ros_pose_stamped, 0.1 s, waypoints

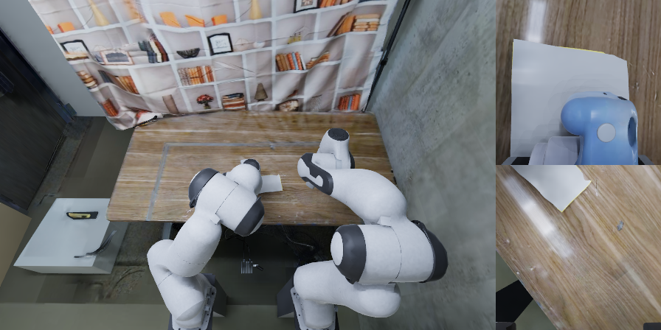R 423 -280 252, 0 -1 -100, 79 -62 0, 75. L 487 24 52, 23 4 -97, 96 13 23, 49. Camera -131 18 1225, 53 1 -85, 1 -100 0
right_pose: {position: {x: 0.4230, y: -0.2800, z: 0.2521}, orientation: {x: 0.900, y: 0.436, z: -0.002, w: 0.003}}
right_gripper: {position: 0.0750}
left_pose: {position: {x: 0.4868, y: 0.0239, z: 0.0520}, orientation: {x: 0.651, y: 0.750, z: 0.091, w: 0.074}}
left_gripper: {position: 0.0488}

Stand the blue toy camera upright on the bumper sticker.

right_pose: {position: {x: 0.4226, y: -0.2806, z: 0.2529}, orientation: {x: 0.899, y: 0.438, z: -0.001, w: -0.001}}
right_gripper: {position: 0.0780}
left_pose: {position: {x: 0.4909, y: 0.0232, z: 0.0348}, orientation: {x: 0.654, y: 0.746, z: 0.093, w: 0.082}}
left_gripper: {position: 0.0424}
